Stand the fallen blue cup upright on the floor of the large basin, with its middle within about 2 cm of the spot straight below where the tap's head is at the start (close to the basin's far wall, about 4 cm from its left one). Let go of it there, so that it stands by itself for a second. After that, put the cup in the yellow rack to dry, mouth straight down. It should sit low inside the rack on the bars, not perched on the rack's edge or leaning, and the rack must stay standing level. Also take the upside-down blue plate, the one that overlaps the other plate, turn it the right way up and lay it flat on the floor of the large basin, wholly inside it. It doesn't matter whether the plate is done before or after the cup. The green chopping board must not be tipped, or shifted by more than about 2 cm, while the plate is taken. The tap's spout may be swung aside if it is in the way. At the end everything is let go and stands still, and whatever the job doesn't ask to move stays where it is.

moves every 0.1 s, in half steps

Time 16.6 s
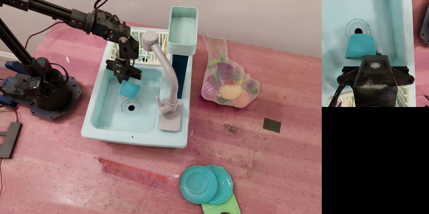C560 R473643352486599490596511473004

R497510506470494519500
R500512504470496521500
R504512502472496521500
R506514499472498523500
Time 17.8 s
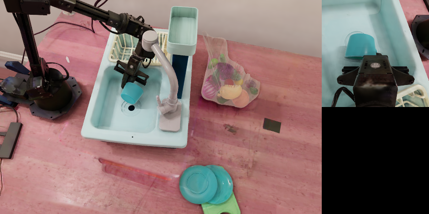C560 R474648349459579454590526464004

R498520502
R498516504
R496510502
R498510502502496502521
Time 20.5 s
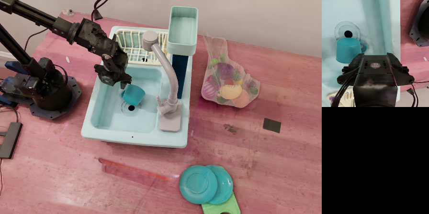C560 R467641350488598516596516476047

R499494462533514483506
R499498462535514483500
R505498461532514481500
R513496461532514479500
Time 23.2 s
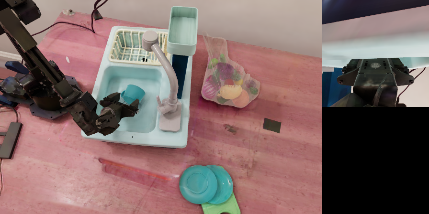C560 R478645339532561572593495463052

R516518519504506502500
R510522527
R508520527
R506516522
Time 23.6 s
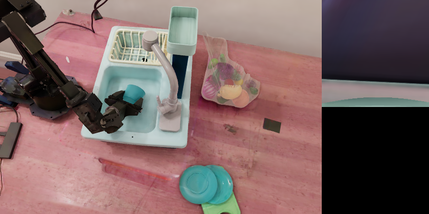C560 R480648342534560573592496460052

R503510512
R501506508
R501504506498498500494
R501504506498498500494
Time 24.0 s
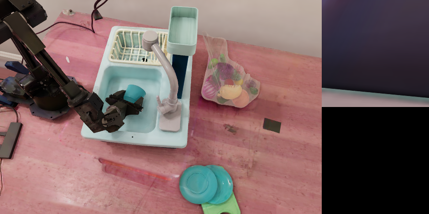C560 R480649343534559573592497461049

R500506504498498500487
R500506504498500500487
R500504504498500500487
R500504502498498500494
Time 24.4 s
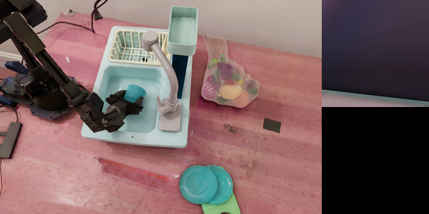C560 R481649343534559573592496460048

R498504502498498500494
R498482502498496500494
R500460498498496500504
R500468498
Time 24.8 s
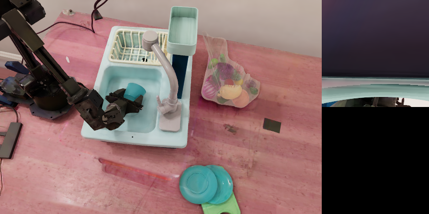C560 R480647344533560573592497461048

R500480498
R502488498
R500490498
R500490496
R500490496
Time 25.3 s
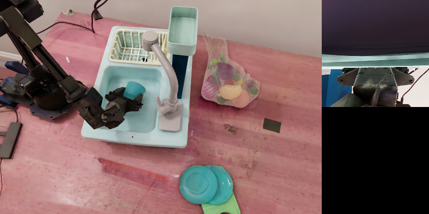C560 R480646344533560573592497462048

R502492496
R500496498
hold
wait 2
R497484510492478477500
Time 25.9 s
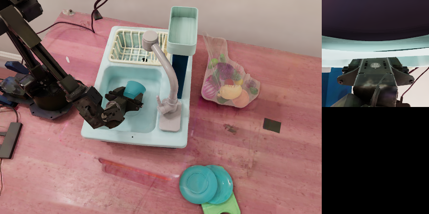C560 R480645344532560573593493464048

R496470522484456451500
R496462526479450444500
R497460530479450444500
R497462530481448443500
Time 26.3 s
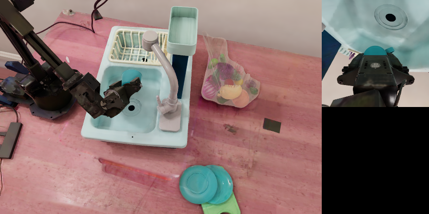C560 R480638348530559575591459496048

R495464533481448445500
R497466532481450445500
R495466535481448443500
R495470537483448443500
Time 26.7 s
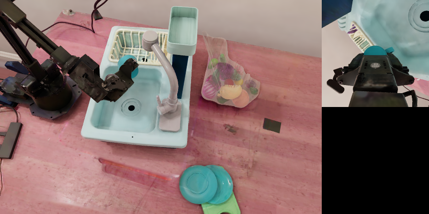C560 R479629356525558577556426537048

R495472539483450445500
R496478541481450445500
R497482540481448443500
R498490542481448445500
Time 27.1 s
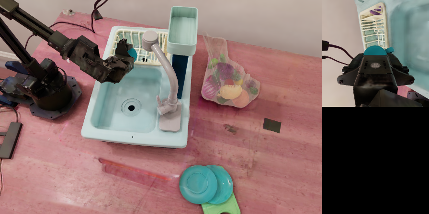C560 R477624364519559578506420559048

R496494545483448447500
R498500544483448447500
R498506544483448447500
R498512544483448447500
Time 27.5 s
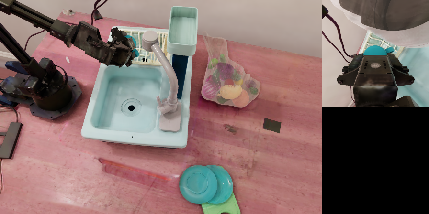C560 R476624372514562577459432562048

R498516544484446449500
R504518542484446451500
R507518540486446451500
R509520535486444453500
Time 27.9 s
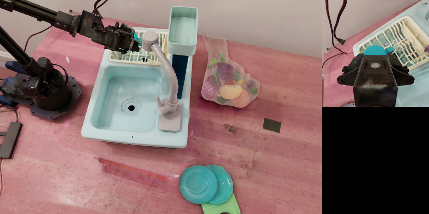C560 R476626380509567574417464543048

R511520533484444453500
R510522527484444453500
R508522523486444453500
R505516514492470475500
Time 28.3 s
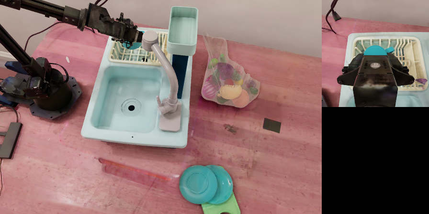C560 R477630385505573569400500506048

R503508506497492494500
R504506502
R504506502
R504506502
R504506502
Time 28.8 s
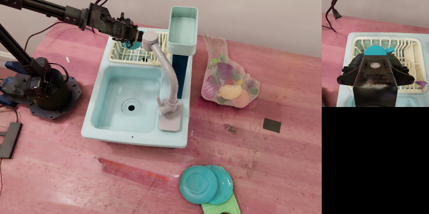C560 R477631386504573568400502503048

R502504502
hold
hold
hold
R500522498500502502500
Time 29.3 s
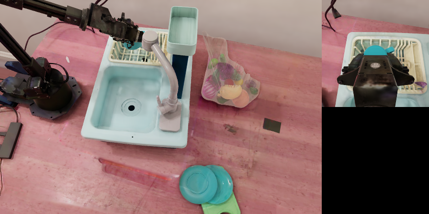C560 R477631386504574568400504502048

R498540496502504502500
R496542496503506506500
R494526497503506506500
R496522496
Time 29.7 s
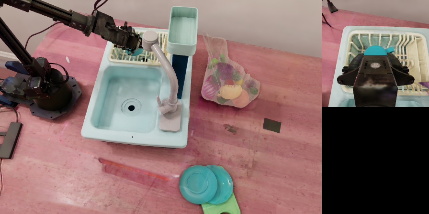C560 R477637385504574567400504502048

R498524496
R498524496
R496520498503504506500
R496518498
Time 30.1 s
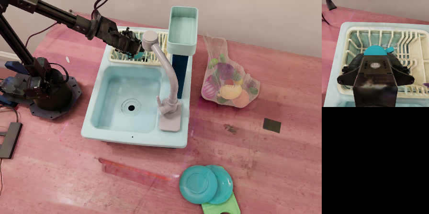C560 R477641386504574567400504502048

R498518498
R498518498
R498516496
R496510496
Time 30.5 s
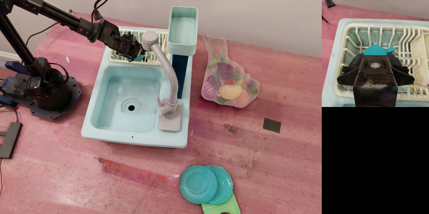C560 R477644386504574567400503502048

R496504498
R498502498500504502514
R498502498500504502506
hold
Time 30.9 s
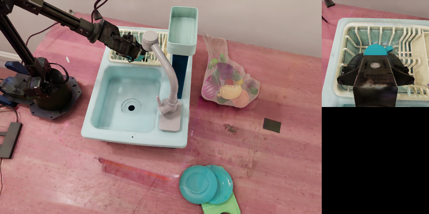C560 R478644386504574567400504502052

hold
hold
hold
hold
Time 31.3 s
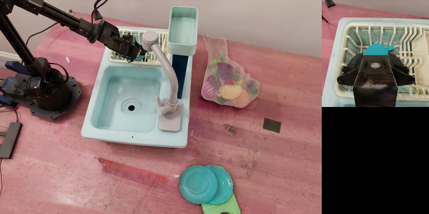C560 R477645386504574567400503502052

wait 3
R501474494500498500500
R501448490498496498500
R499438486504508500500
R499438486512522501500
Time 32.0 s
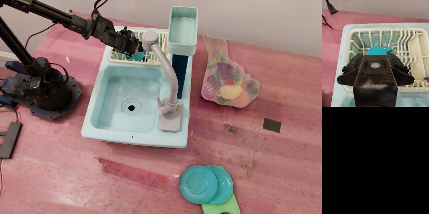C560 R477637384506572569400500509052

R498448472515530507500
R497456464515532509500
R500464452513534509500
R503468444513532511500
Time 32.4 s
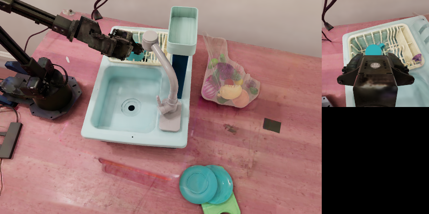C560 R478629376518566572405492531052

R506476433511532513500
R510482427509534513500
R506488453507520507500
R508490453507518507500
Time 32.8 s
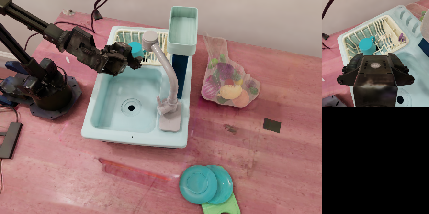C560 R479626364527564572414482548052

R509490439509524513500
R508492449507520509500
R507496447505520512500
R509494437509524515500
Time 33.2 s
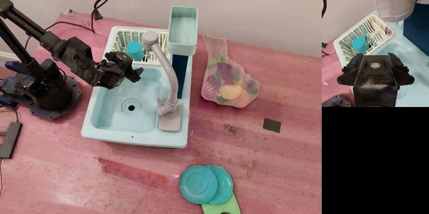C560 R481624356533562571423475558052

R507496447507520509500
R507500445507520511500
R510498435509524513500
R509500445507520509500
